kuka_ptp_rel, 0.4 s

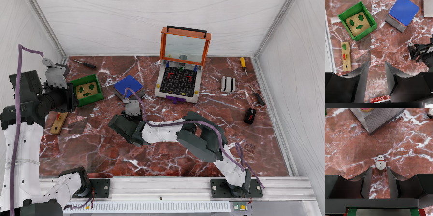R joints 66 128 84 -6 46 42, 300 128 29, 83 13 -54, 13 -99 -2, 34. L joints 14 57 62 -47 20 17, 270 328 248, 76 -15 -63, -20 -98 0, 33. Camera -120 2 857, 51 -1 -86, 0 -100 1

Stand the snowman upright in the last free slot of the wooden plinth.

R: PTP_REL {A1 0.03, A2 -0.09, A3 -0.08, A4 -0.06, A5 0.00, A6 0.03}
R: GRIP(33.1)
L: PTP_REL {A1 0.29, A2 -0.19, A3 -0.32, A4 0.31, A5 0.32, A6 0.01}
L: GRIP(33.0)
